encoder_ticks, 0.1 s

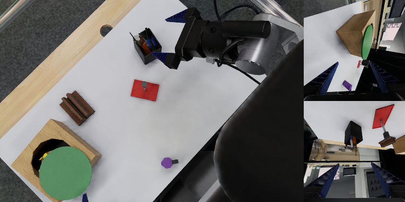R joints 14 -27 13 -123 -21 40 89, 366 -188 194, 69 25 -68, -34 94 0, 103. L joints -8 70 -90 -93 -100 52 -154, 201 284 107, 76 -37 -53, 48 -23 85, 103. Camera 176 60 995, 11 -12 -99, -74 -68 0
2213,1735,2194,650,1804,2502,3059,103,1960,2846,1027,995,906,2645,292,103

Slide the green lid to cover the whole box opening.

2213,1735,2194,650,1804,2502,3059,103,1805,2818,801,1039,979,2725,293,103
